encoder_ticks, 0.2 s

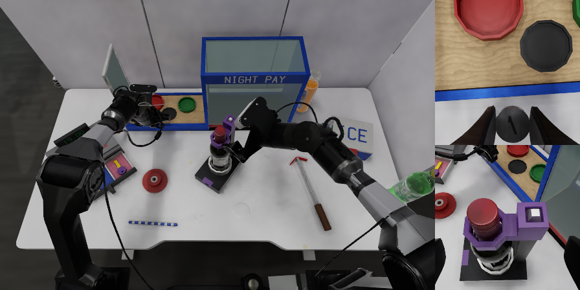R joints 27 91 -70 36 36 -52, 351 -48 253, 42 63 -65, 83 -56 -1, 99. L joints -12 121 -93 5 46 -11, 488 227 85, 33 -1 -94, -4 -100 -1, 27. Camera -4 -9 855, 47 2 -88, 2 -100 -1
2354,3081,1253,2458,2462,1453,99,1913,3424,994,2105,2571,1919,27

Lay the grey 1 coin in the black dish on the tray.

2354,3081,1253,2458,2462,1453,99,1900,3565,725,2066,2700,2010,21
